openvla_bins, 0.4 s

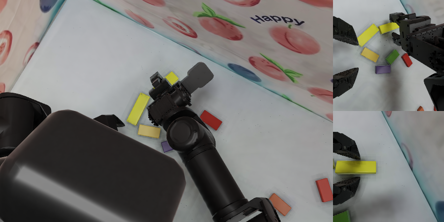R -3 -70 1175, -3 -25 97, 63 74 21, 41. L -107 65 1077, 55 -3 83, 31 94 -17, 52. Camera 1168, 0 -17 -99

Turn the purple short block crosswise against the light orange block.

146 133 103 128 128 128 109 142 129 124 128 128 128 145
